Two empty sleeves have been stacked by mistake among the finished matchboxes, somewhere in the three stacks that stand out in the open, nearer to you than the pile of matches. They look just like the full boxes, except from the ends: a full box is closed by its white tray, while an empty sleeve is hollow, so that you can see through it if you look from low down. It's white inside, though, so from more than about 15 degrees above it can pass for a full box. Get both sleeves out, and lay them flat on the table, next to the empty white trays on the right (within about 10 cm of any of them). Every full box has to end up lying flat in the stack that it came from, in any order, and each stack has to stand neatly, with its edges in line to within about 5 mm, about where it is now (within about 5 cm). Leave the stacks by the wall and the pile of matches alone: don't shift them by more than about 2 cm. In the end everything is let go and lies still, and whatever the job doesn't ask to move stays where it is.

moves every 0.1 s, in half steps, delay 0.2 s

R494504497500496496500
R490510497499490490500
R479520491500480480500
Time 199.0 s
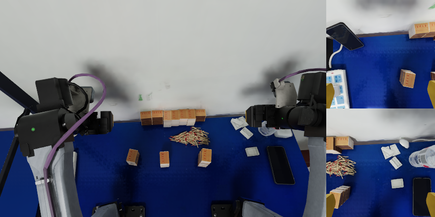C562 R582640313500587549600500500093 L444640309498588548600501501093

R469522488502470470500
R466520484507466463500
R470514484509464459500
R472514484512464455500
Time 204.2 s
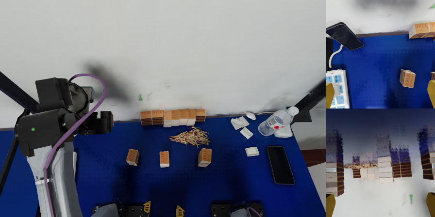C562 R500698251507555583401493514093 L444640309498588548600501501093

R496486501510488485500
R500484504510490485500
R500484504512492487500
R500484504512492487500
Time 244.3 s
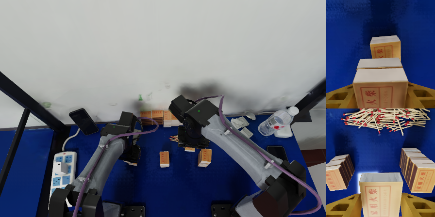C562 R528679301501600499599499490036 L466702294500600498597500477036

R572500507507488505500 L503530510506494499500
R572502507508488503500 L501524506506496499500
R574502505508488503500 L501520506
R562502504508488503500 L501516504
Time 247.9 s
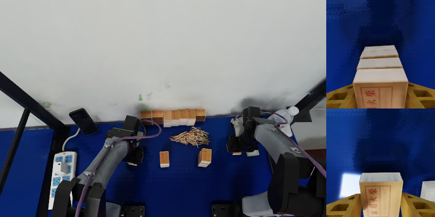C562 R581711305499600500600501503036 L468708295500600500598500480036

R497514496
R495514495
R495514495
R495514495
R497514496
R497514496
R496510498
R496508500
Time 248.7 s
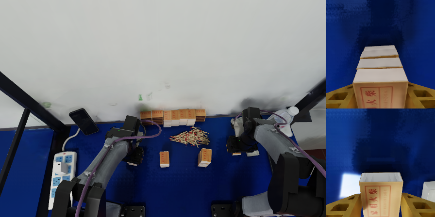C562 R581712305499600499600501502036 L468708295500600500598500480036

R496508500
R496508500
R496508500
R496508500
R496508500
R496508498
R498506500
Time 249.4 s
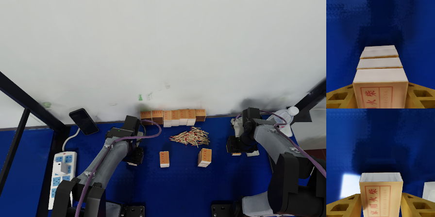C562 R581712305499600500600501501036 L468708295500600500598500480036

R498502500
hold
hold
hold
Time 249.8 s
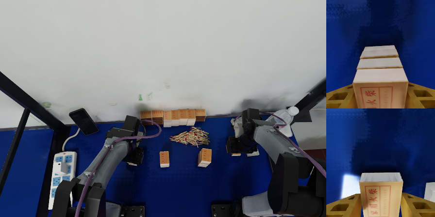C562 R581713304500600500600500500036 L468708295500600500598500480036

R498508500 L500502500
R498514500 L500504500
R498512500500500500516 L500504500500500500533
R498508502500500500516 L502502502500500500533
R498502504500500500511 L502502502500500500518
hold
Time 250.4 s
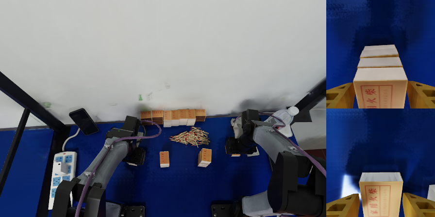C562 R581714304499600500600501500046 L467708295500600500598500480059

hold
hold
R500484504 L501486504
R500468504 L501470506502500500500
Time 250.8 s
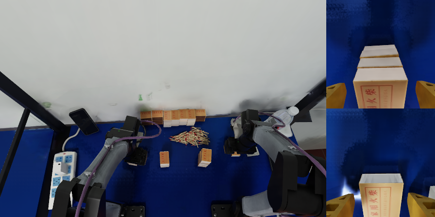C562 R581715304499600500600501500052 L467708295500600500598500480068

R505434507504500499505 L501432508504500499500
R511400509508502499505 L501396508506500499500
R519374490508512499508 L506372501
R526362467504522500506 L508370483
R529368441496526501507 L530394469486500502500
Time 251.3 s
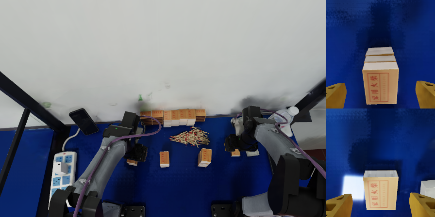C562 R581708307500600503600500500058 L468698298502600506598500480068

R531376427492526503500 L551414462479498503500
R523396428490518503500 L569444462479496503500
R519410432490512503500 L577468467479492503500
R509434443492506503500 L556488473481490504500
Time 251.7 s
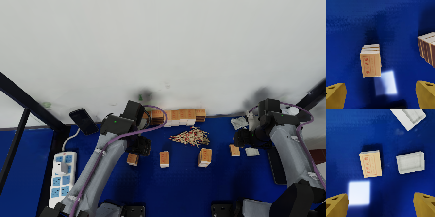C562 R586689304501600507599500489065 L475681299503600509597499477068

R508448453492504503500 L559492481486488502500
R505454460 L566490486488488501500
R506456468 L570490489490492501500
R505464476 L576492491492492501500
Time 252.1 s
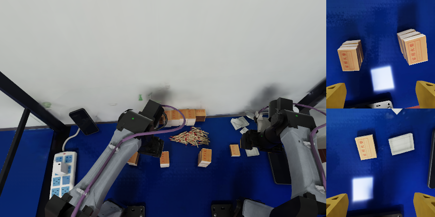C562 R588682298500600503599500484065 L486678296503600505597498478068

R502470480 L576492491492490501500
R502472482 L582492492492490501500
R500482486 L586492492492490503500
R498492488500498500500 L586494491492490503500
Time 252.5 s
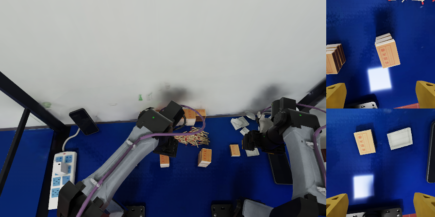C562 R588680297500600501599500483065 L499677296504600504597497478068

R497502490498498500500 L586496491492490503500
R497500490 L554498491492490503500
R499500490 L554498491491492505500
R499498492 L562498490491492505500
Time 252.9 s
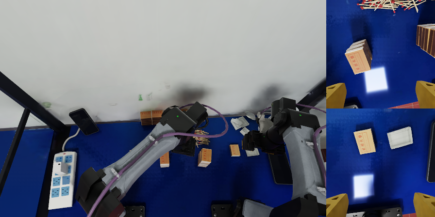C562 R588681296500600500599500483065 L514676296505600504598496479068

R499498492 L568498490493494505500
R501498492 L572504489493494507500
R501496492 L570506489493494509500
R501496494 L553506493493494507500
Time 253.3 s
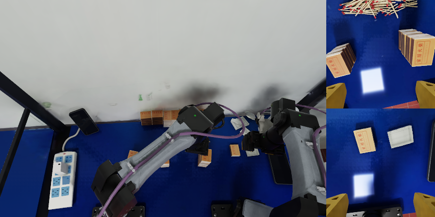C562 R588681296499600500599501483065 L525675296506600504598495480068

R501496494 L550514490493494509500
R501496494 L541518491493494509500
R501496494 L547518492495494509500
R501496494 L535530490493496511500
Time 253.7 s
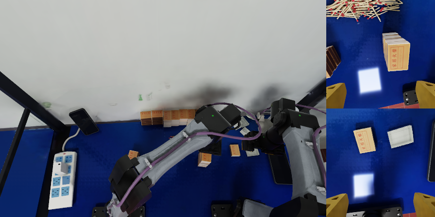C562 R588681296499600500599501483065 L536675296507600504598494482068

R501496494 L519534490492496513500
R501496494 L509536493492496513500
R501496494 L507532495495498511500
R501496494 L505526495495498509500
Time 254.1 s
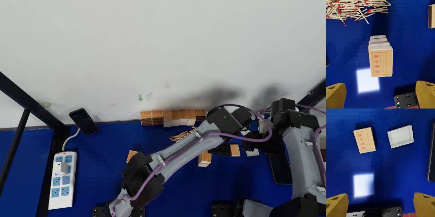C562 R588681296499600500599501483065 L542678296506600503598495483068

R501496494 L505524495495500507500
R499498494 L502528496495500507500
R499498494 L502532496497500510500
R499500496 L502534496497500510500
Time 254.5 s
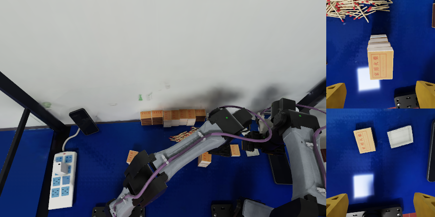C562 R588680296500600500599500483065 L543680295504600502599496484068

L502530496497500508500
R500500496 L502526496497500506500
L504524499
L504520499
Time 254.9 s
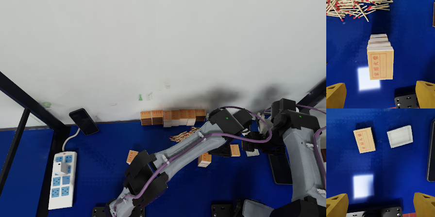C562 R588680296500600501599500483065 L543680295504600502599497483068

L504520499
L504520499
L504520499
L504520499
L504520499
L504520499
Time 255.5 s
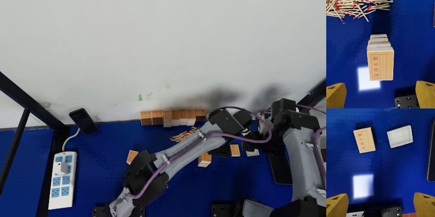C562 R588680296500600501599500483065 L543681295504600502599496483068

L504520499
L504520499
L504518499
L502514498
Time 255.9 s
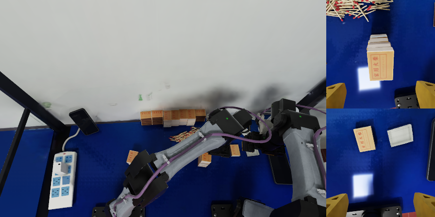C562 R588680295500600500599500483065 L543681295504600502599497483068

L502506500
hold
hold
L500504500
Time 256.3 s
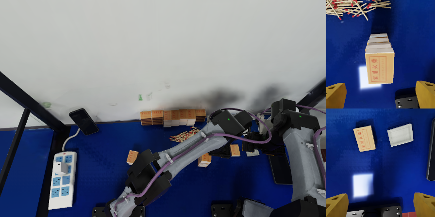C562 R588680295500600500599500483065 L543683295502600501599498483068

L500506498502500498500
L499520496
L499530494502500496500
L502540498
L506544503505500493500
L509542507505500493500
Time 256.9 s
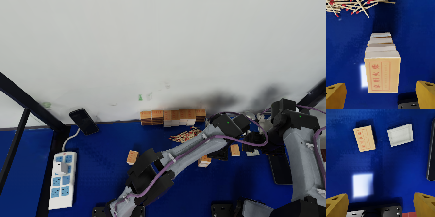C562 R588680295500600500599500483065 L542690293499600499599501483068

L511536507505500493500
L511530507505500495500
L507530505
L505530505
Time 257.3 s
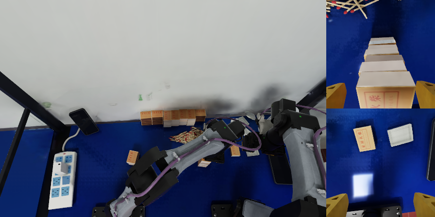C562 R588680295500600500599500483065 L542698293499600499599500483068

L504532502
L502528502
L502526502
L500518500
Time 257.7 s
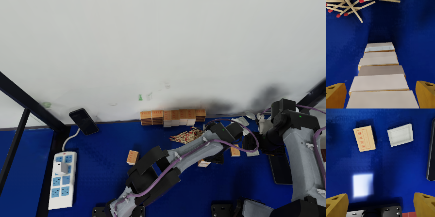C562 R588680295500600500599500483065 L543702294501600500599499483068

L500518500
L498522500
L496526500
L496522500
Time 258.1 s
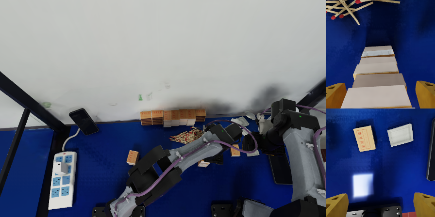C562 R588680295500600500599500483065 L543705294502600500599498483068

L496514500
L498508502
L496506500
L496506500
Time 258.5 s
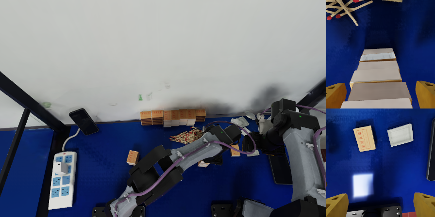C562 R588680295500600500599500483065 L543707294502600500599498483068

L496506500
L496506500
L496506500
L496506500
L496506500
L496506500
L496504500
L496502500
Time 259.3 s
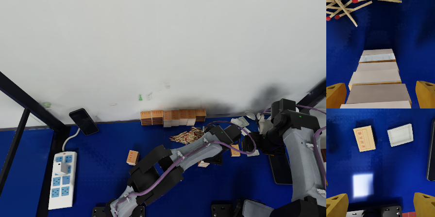C562 R588680295500600500599500483065 L543707294502600500599499483068

L496502500
hold
hold
hold
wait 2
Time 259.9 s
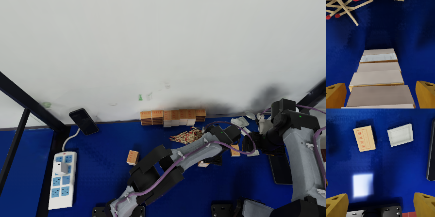C562 R588680295500600500599500483065 L543708294501600500599499483068

L500498502500500500495
L500498502500500500495
L500498502500500500493
L500498502500500500493
L500498502500500500493
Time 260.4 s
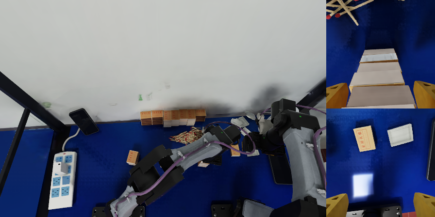C562 R588680295500600500599500483065 L543708294501600500599499483062

L500498502500500500493
L500498502500500500493
L500498502500500500493
L500498502500500500493
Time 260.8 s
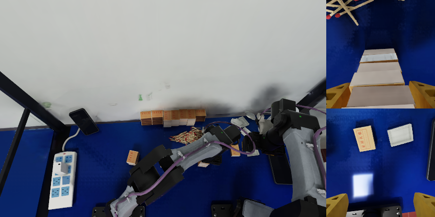C562 R588680295500600500599500483065 L543708294501600500599499483052

L500498502500500500493
L500498502500500500493
L500498502500500500493
L500498500500500500493
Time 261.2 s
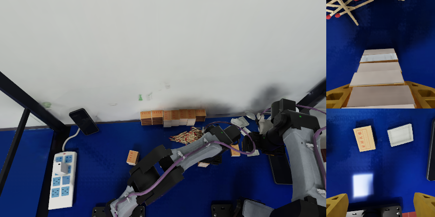C562 R588680295500600500599500483065 L543708294501600500599499483041

L500498500500500500493
L500498500500500500493
L500498500500500500495
L500498500500500500495
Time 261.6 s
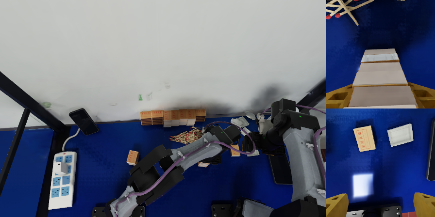C562 R588680295500600500599500483065 L543708294501600500599499483036

L500480500500500500506
L502462502
R492500501502500500500 L500434504502500496500
R484498500 L494414503503500494500
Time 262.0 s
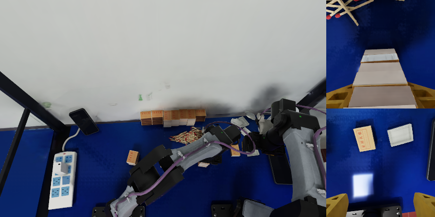C562 R588680295500600500599500483065 L543707294501600500599499483036

R480498500504502500500 L486406500503500494500
R462504497 L460402495502502496500
R450508496506504501500 L436400494502502498500
R446512493506506501500 L424410493500502500500
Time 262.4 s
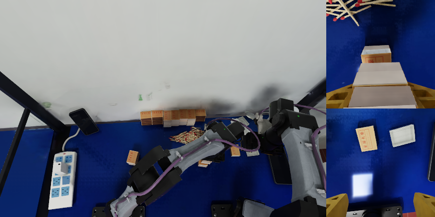C562 R586680296500600500599500485065 L544701294502600501599498483036

R446516497506508501500 L408430493
R445518503506510501500 L397454489498504504500
R449518506506510501500 L401466488498506504500
R447518507508510501500 L402472494502506500500
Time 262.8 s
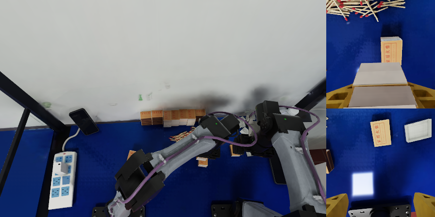C562 R578682294500600499599500487065 L536690295503600502599497485036

R442520509508510501500 L404476496504506497500
R449518508508510501500 L420480498505506495500
R448522510508510501500 L425482505507506493500
R449526508506512501500 L427484505507508493500
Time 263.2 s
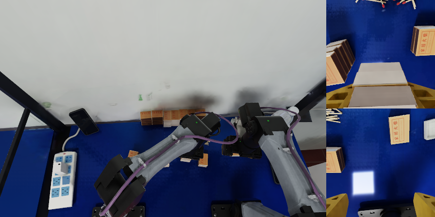C562 R569684293500600498599500488065 L520688293500600499599500485036

R449528508504510500500 L427488503507508493500
R438532508502510502500 L427486503507508493500
R430538509502512502500 L431488504509508493500
R425544507502512502500 L443490501509508493500
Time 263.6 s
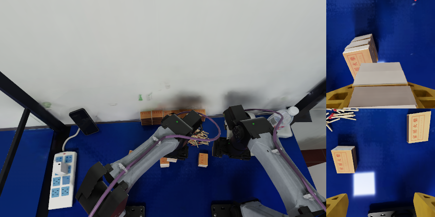C562 R561686293500600499599499487065 L507688293500600499599500486036

R431544506504512502500 L460490501509508493500
R445538507504512502500 L477490503509508493500
R457536509504512502500 L487490504507508493500
R465536510504512502500 L493490505507506495500
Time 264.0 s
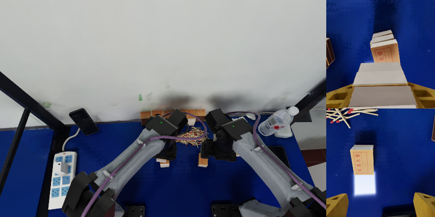C562 R550691292501600498599499488065 L499688293500600499599500485036

R471536506502510502500 L496490503507504495500
R475532505502508502500 L498490502507504495500
R477530505502506502500 L498490502507504495500
R481524504502506502500 L498490504507504495500
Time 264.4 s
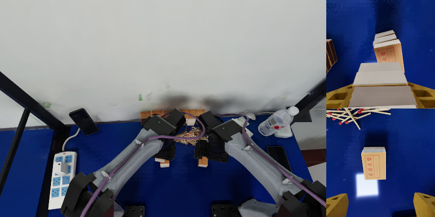C562 R545695293501600498599499485065 L498688293500600499599500484036

R486526502 L500496500504502497500
R490528503 L502500498
R492530501 L504506497502500498500
R492528501 L504506499
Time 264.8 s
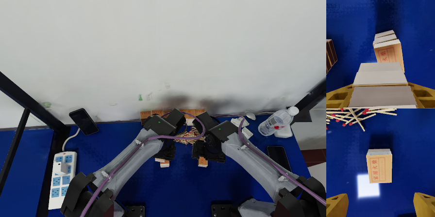C562 R544696293501600499599499484065 L498688293500600499599500483036

R492522501 L502506498
R492516501 L502506498
R494516501 L502506498
R494516499 L502506498
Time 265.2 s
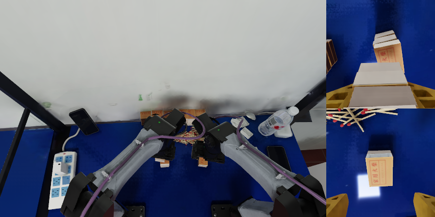C562 R544698293501600499599499483065 L498688293500600499599500483036

R494514499 L502506498
R494514499
R494516499
R494514499 L502496500
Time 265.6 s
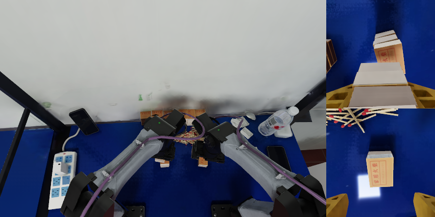C562 R543698294501600499599499483065 L498689293500600499599500484036

R494516499 L502496500
R494514499 L500496500
R494514499 L500496500
R494514499 L498496498
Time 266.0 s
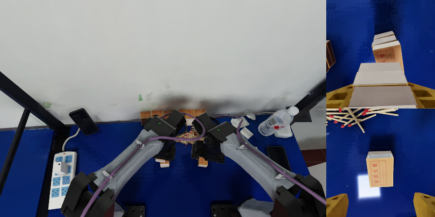C562 R543698294501600499599499483065 L498689293500600500599500484036

R494514499 L498496498
R502530502500500502500 L498496498
R507542507500496502500 L500494500
R507546507500494502500 L500494500
R502540512502492502500 L500494500
R502534514503494504500 L500494500
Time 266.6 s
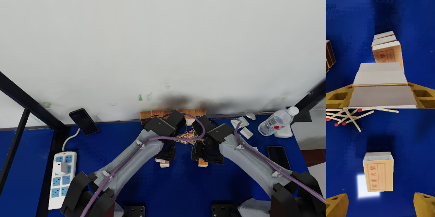C562 R544702293501600498599498484065 L498689293500600500599500484036

R502530514503494504500 L500494500
R503520510504496502500 L500494500
R501518508504496502500 L500494500
R501518508 L500494500
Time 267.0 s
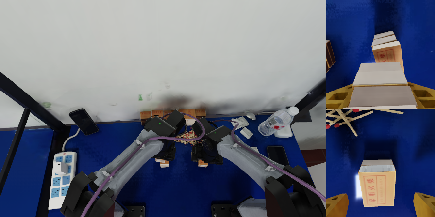C562 R544708293501600498599498486065 L498689293500600500599500484036

R501522506 L500494500
R501516506 L500496500
R501510504
R500506504
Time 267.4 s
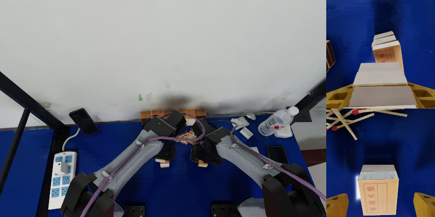C562 R544710294501600499599499486065 L498689293501600500599499484036

R496504500
R496504500
R498504500
R500504500
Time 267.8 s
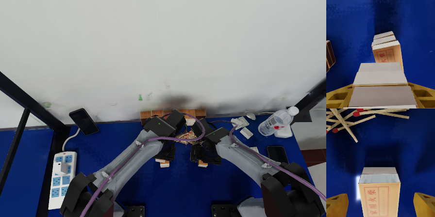C562 R544710294501600500599499486065 L498689293501600500599499484036

R500504500
R500504500
R500504500
R500504500
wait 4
R500502498498500500495
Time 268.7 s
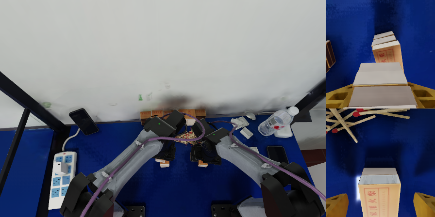C562 R544711294500600500599500486065 L498689293501600500599499484036

R500500498498500500495
R500500498500500500493
R500498500500500502493
R500498500500500502493
